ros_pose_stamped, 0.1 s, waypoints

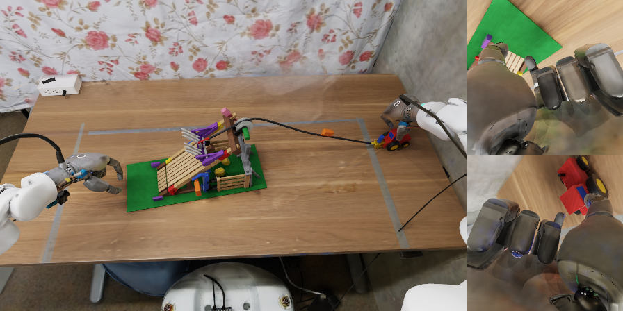R 655 -584 85, 8 -49 -87, -99 -13 -1, 38, tips -48 -140 241, -44 -187 241, -19 -148 138, 2 -149 134, 22 -157 126. L 492 297 103, -6 -20 -98, 99 13 -9, 29, tips -72 149 226, -71 187 226, -35 155 127, -17 158 124, 2 165 116. Camera 33 -8 896, 56 -3 -83, -6 -100 0
right_pose: {position: {x: 0.6551, y: -0.5838, z: 0.0855}, orientation: {x: 0.727, y: -0.638, z: 0.195, w: 0.163}}
right_gripper: {position: 0.0384}
right_thumb: {thumb_x: -0.0479, thumb_y: -0.1403, thumb_z: 0.2408}
right_index: {index_x: -0.0440, index_y: -0.1875, index_z: 0.2411}
right_middle: {middle_x: -0.0186, middle_y: -0.1475, middle_z: 0.1383}
right_ring: {ring_x: 0.0023, ring_y: -0.1492, ring_z: 0.1338}
right_little: {little_x: 0.0223, little_y: -0.1565, little_z: 0.1261}
left_pose: {position: {x: 0.4918, y: 0.2971, z: 0.1033}, orientation: {x: 0.651, y: 0.751, z: -0.098, w: 0.043}}
left_gripper: {position: 0.0289}
left_thumb: {thumb_x: -0.0722, thumb_y: 0.1491, thumb_z: 0.2259}
left_index: {index_x: -0.0713, index_y: 0.1869, index_z: 0.2261}
left_middle: {middle_x: -0.0351, middle_y: 0.1550, middle_z: 0.1273}
left_ring: {ring_x: -0.0167, ring_y: 0.1582, ring_z: 0.1237}
left_little: {little_x: 0.0016, little_y: 0.1647, little_z: 0.1163}

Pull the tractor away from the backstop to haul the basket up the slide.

right_pose: {position: {x: 0.6525, y: -0.5702, z: 0.1100}, orientation: {x: 0.728, y: -0.636, z: 0.199, w: 0.161}}
right_gripper: {position: 0.0409}
right_thumb: {thumb_x: -0.0478, thumb_y: -0.1404, thumb_z: 0.2408}
right_index: {index_x: -0.0437, index_y: -0.1865, index_z: 0.2409}
right_middle: {middle_x: -0.0186, middle_y: -0.1474, middle_z: 0.1383}
right_ring: {ring_x: 0.0022, ring_y: -0.1493, ring_z: 0.1336}
right_little: {little_x: 0.0223, little_y: -0.1567, little_z: 0.1259}
left_pose: {position: {x: 0.4921, y: 0.2972, z: 0.1034}, orientation: {x: 0.651, y: 0.753, z: -0.091, w: 0.039}}
left_gripper: {position: 0.0294}
left_thumb: {thumb_x: -0.0722, thumb_y: 0.1492, thumb_z: 0.2258}
left_index: {index_x: -0.0708, index_y: 0.1859, index_z: 0.2258}
